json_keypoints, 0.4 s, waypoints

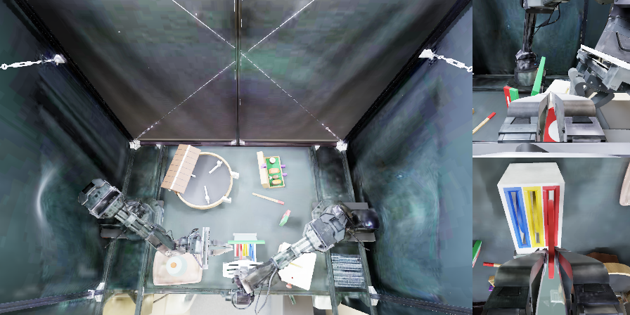R -185 -16 205, 32 8 -94, -1 100 8, 5. L -146 28 261, 2 -100 -9, -100 -2 0, 0. Camera -221 -1 1245, 42 1 -91, 1 -100 0
{"right": {"points": [-223.3, -25.5, 318.0, -184.6, -28.6, 203.8, -184.9, -3.3, 205.8]}, "left": {"points": [-149.1, 147.5, 271.1, -156.4, 27.7, 260.9, -136.4, 28.2, 260.8]}}

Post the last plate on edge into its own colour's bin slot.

{"right": {"points": [-225.6, -21.8, 305.1, -185.5, -23.8, 191.6, -185.7, -3.9, 192.9]}, "left": {"points": [-149.1, 147.5, 270.9, -156.5, 27.7, 260.8, -136.5, 28.1, 260.8]}}
